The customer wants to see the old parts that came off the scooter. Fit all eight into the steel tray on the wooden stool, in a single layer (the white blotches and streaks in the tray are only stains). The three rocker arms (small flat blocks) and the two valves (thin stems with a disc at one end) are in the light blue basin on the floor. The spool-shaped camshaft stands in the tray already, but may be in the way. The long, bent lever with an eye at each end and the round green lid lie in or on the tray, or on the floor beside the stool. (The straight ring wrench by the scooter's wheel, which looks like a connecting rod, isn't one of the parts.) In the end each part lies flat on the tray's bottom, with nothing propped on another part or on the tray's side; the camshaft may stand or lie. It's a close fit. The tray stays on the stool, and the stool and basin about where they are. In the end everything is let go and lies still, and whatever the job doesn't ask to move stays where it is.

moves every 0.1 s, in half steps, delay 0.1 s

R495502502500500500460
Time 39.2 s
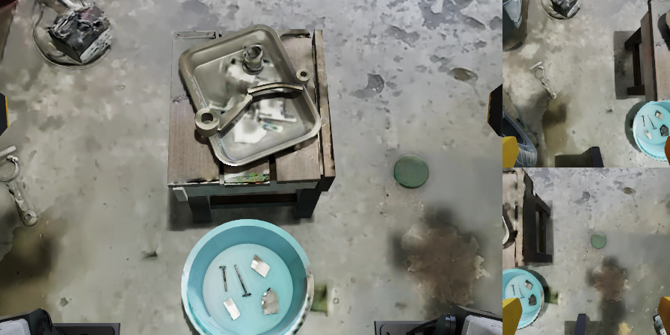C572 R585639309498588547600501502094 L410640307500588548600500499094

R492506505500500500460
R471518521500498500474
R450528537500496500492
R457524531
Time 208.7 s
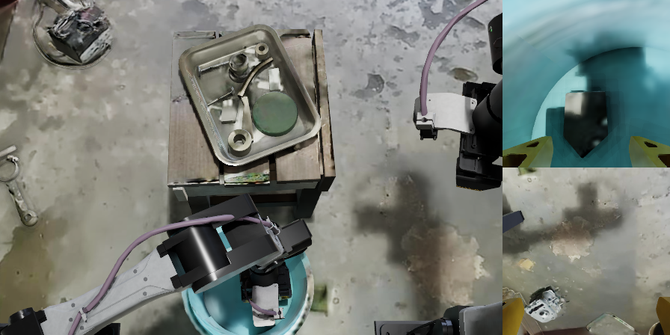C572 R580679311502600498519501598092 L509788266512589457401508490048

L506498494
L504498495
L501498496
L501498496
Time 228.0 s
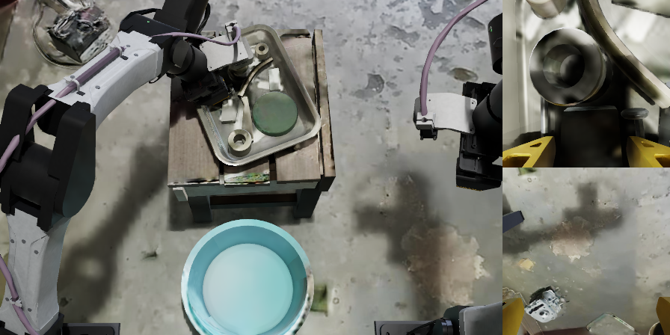C572 R580679311502600498519501598092 L481714358538589524536509407045

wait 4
L499486502503500499500
L501474504505500498500
L502460507508500496500
L503446510512500496500
L503426514515500493500
L505410517518500492500
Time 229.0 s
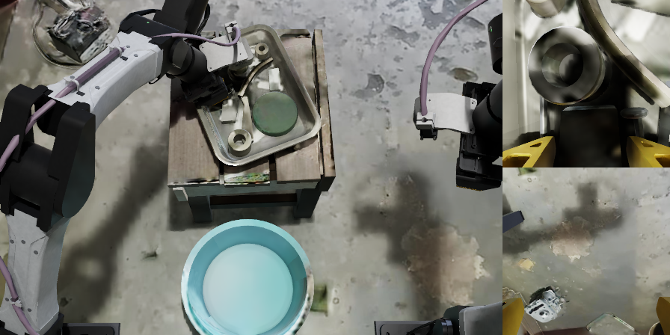C572 R580679311502600498519501598092 L481713358538589524536509407045

L503390514515500493500
L501376509510500495500
L478366490508500496540
L460352481513500494540
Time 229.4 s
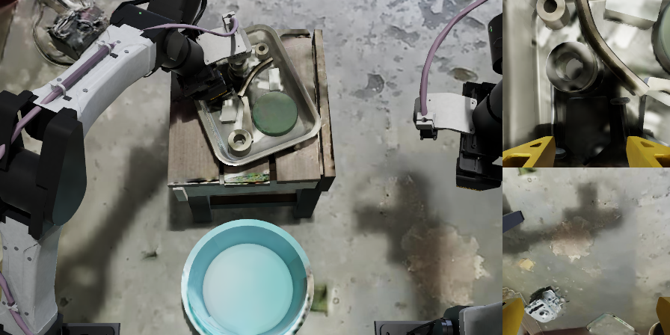C572 R580679311502600498519501598092 L481704356538589523536509407055

L446372468515500495529
L433412456510500495510
L425458447503500499505
L447482464
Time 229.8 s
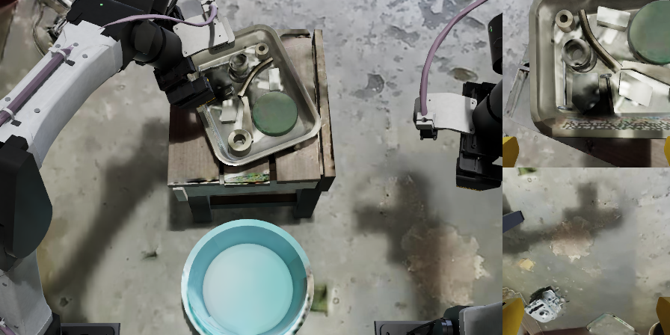C572 R580679311502600498519501598092 L474688350539588528537513408094

L450480463
L445472457
L434464448503502497500
L451460470508502496500
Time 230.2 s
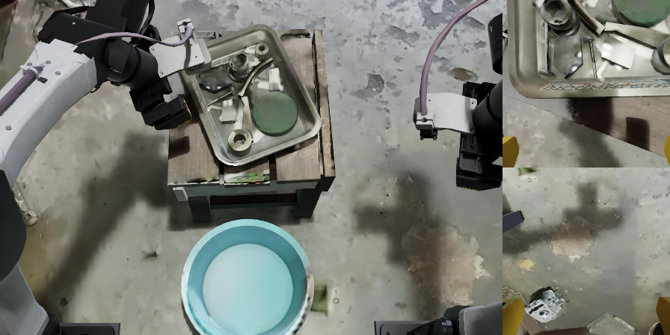C572 R580679311502600498519501598092 L465689341538589525537510408094

L453466466506502496500
L447476453
L433476444501502498500
L450474461
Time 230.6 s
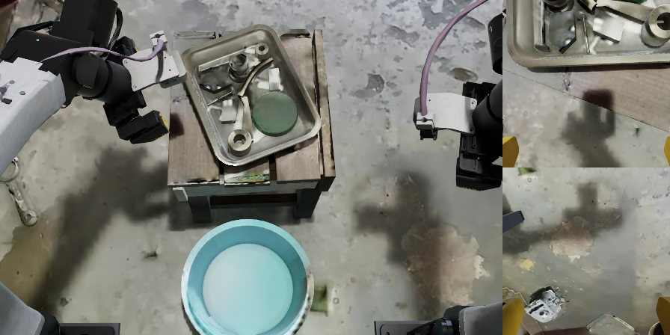C572 R580679311502600498519501598092 L456687334538589525538510408094

L455472460505504498500
L449478452
L436478441501504498500
L454476462
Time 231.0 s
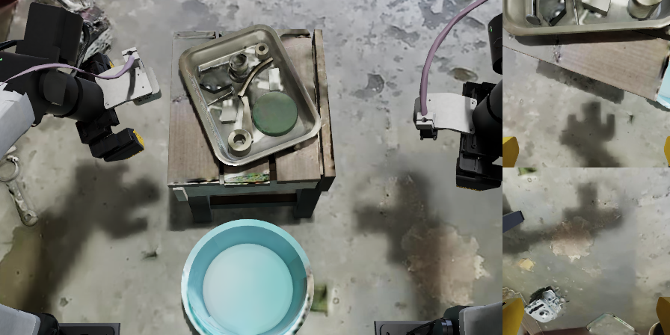C572 R580679311502600498519501598092 L448685327538589525538509408094

L458478463503504497500
L456484458
L451484453
L470482472505504498500
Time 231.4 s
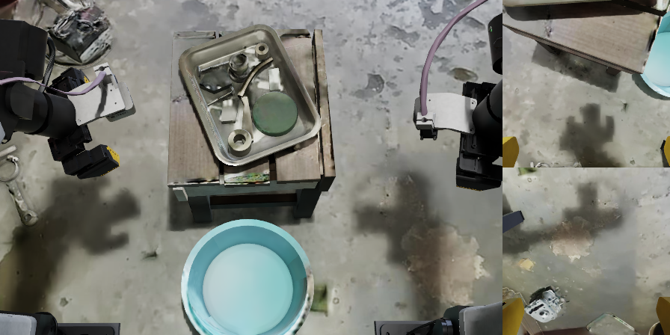C572 R580679311502600498519501598092 L440684320538590524538508408094

L477482475505506498500
L477486475
L474488473
L477486477
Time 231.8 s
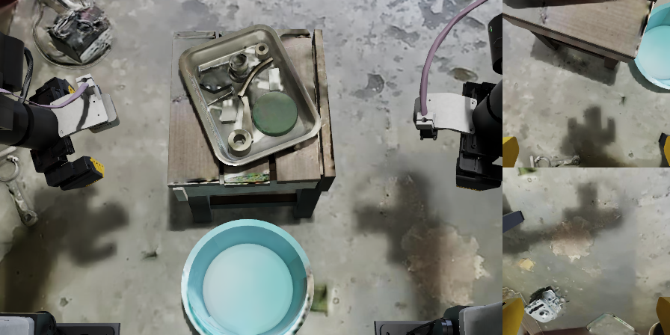C572 R580679311502600498519501598092 L435683316538589524537509408094

L483488481501502498500
L487488483
L486488484
L484486486
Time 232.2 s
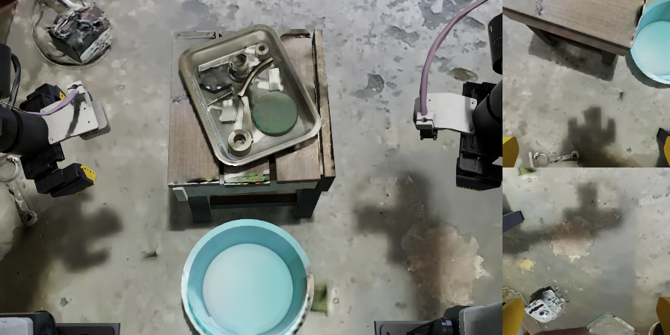C572 R580679311502600498519501598092 L433682313538590523537508407094

L485488484
L490488488
L491490488
L495490492
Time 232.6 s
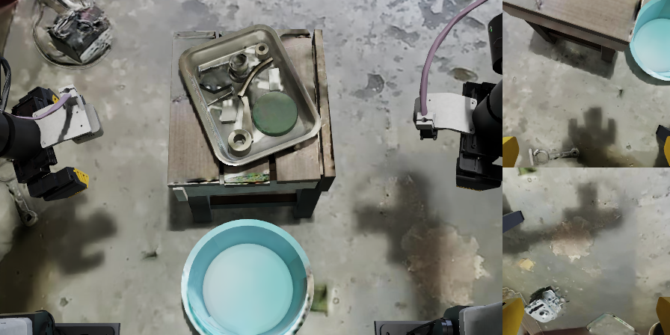C572 R580679311502600498519501598092 L431682312537590523537509407094

L496490492
L498490493
L498490493
L499492496
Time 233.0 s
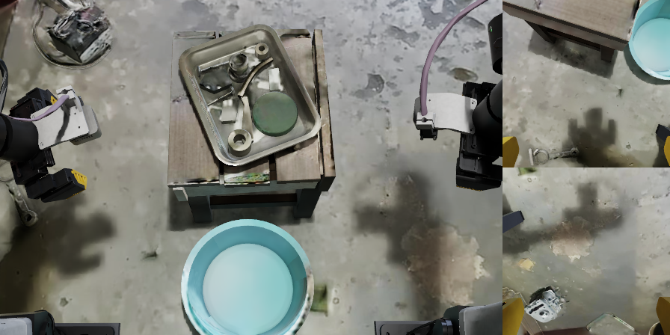C572 R580679311502600498519501598092 L430681311538590523536509407094

L499496497
hold
hold
hold
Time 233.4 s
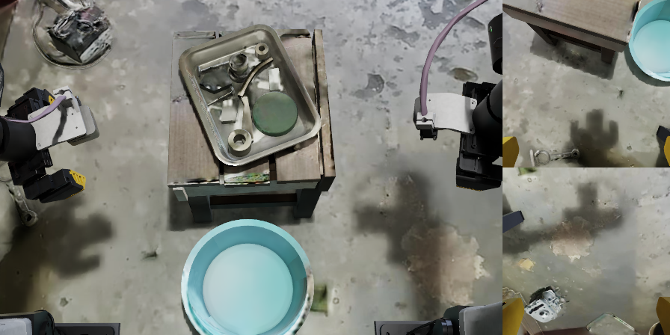C572 R580679311502600498519501598092 L430680311539589524536510407094

hold
hold
hold
hold
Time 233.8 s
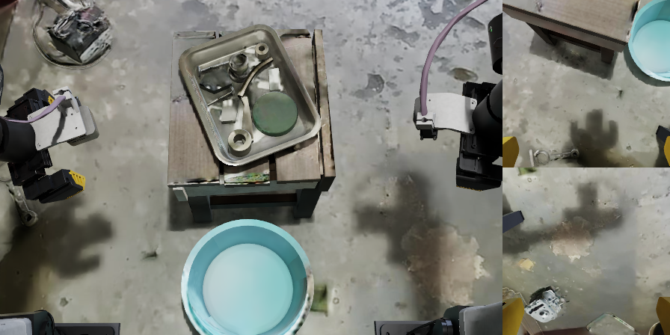C572 R580679311502600498519501598092 L430680311539589524536509407094

hold
hold
hold
hold
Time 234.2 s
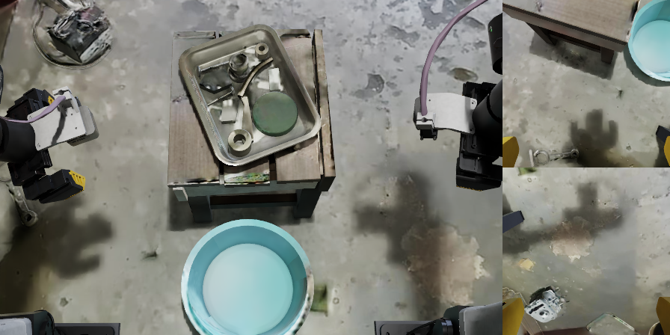C572 R580679311502600498519501598092 L430680311539589524536509407094

hold
hold
hold
hold
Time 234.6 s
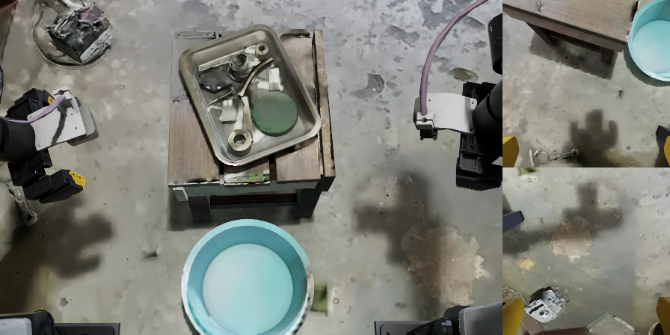C572 R580679311502600498519501598092 L430680311539589524536509407094

done
